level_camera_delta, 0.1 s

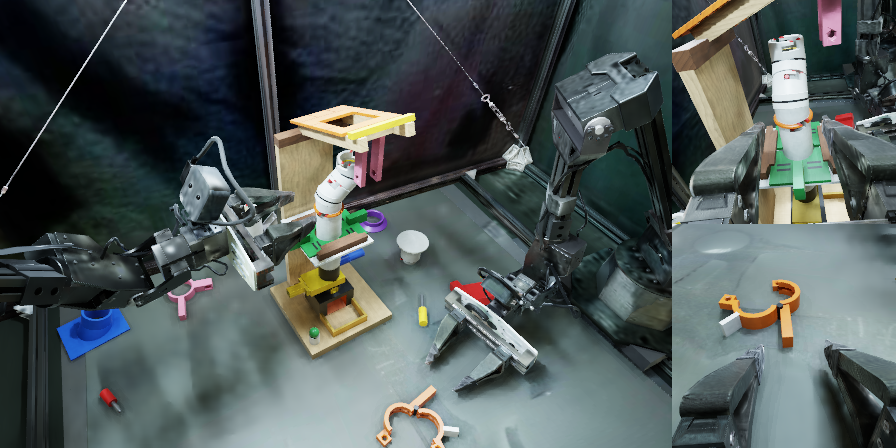R 165 611 352, -76 25 -60, -62 0 78, 46. L -46 396 462, 82 -1 57, 57 10 -82, 46. Camera 633, 1 67 74, 100 -1 0

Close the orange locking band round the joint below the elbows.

R503501498500499499501 L500500500500500500501
